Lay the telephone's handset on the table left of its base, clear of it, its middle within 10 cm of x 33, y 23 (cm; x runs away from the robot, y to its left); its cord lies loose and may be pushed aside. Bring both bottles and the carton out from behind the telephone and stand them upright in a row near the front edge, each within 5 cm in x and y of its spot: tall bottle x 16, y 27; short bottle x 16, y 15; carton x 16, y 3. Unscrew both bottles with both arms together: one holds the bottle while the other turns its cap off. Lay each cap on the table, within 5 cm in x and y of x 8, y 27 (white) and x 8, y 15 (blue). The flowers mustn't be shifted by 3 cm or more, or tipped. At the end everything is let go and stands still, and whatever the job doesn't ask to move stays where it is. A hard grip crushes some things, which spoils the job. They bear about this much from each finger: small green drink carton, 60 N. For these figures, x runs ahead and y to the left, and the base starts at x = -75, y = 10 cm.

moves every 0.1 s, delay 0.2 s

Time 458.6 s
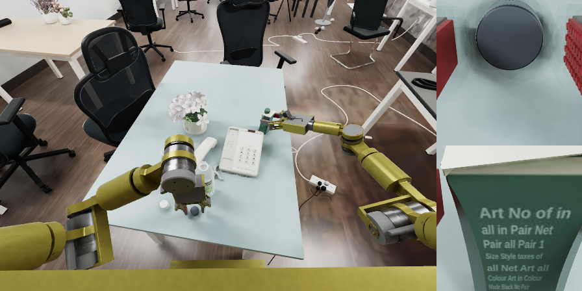C549 R557650423431537562566500575056e627615293 L481667317499600500599501512051e420616295 E500550

R500500500500500500488
R500500500500500500488
R500500500500500500488
R500500500500500500488
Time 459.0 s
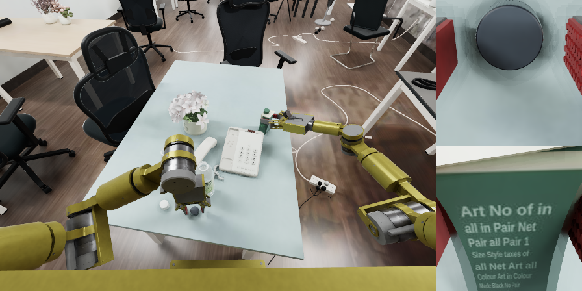C549 R557650424431537562567500575043e627615293 L481667317499600500599501512051e420616295 E500550

R500499500500500500494
R500500500500500500494
R500494500500500500494 L500495500
R500488500500500500504 L500490500
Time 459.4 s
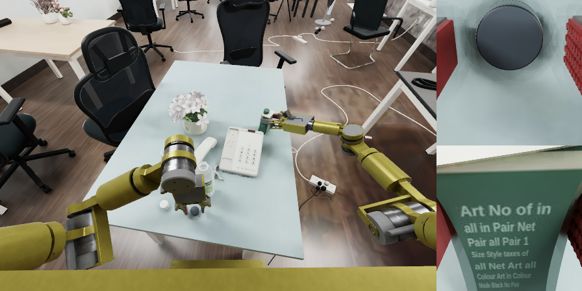C549 R557650424431537562567500575043e627615293 L481667317499600500599501512051e420616295 E500550

R501489500 L500492501
R500488500 L501492501
R500486500 L500490500
R500489500 L500491500e505499499
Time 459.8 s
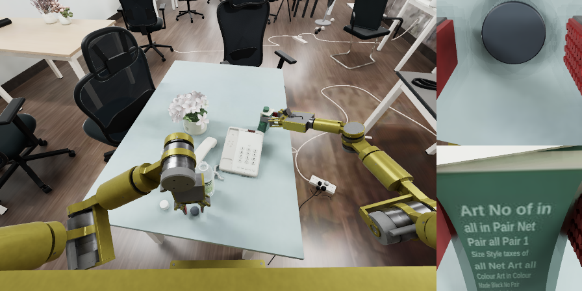C549 R556646423430536562567500575043e628614293 L480665316499600500599501512051e421615295 E500550

R501489500 L499490499
R500486500 L497488497
R500488501 L497490498
R500495500 L499496499
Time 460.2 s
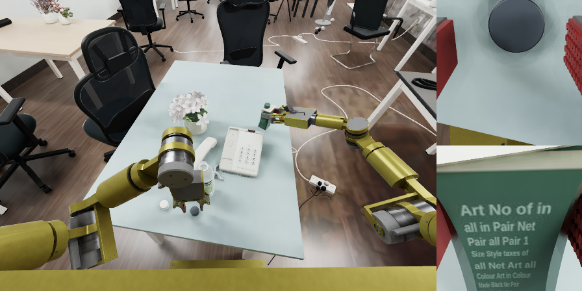C549 R557641423430536562567500575043e630613294 L480660316499600500599501512051e423614296 E500550

hold
hold
hold
hold
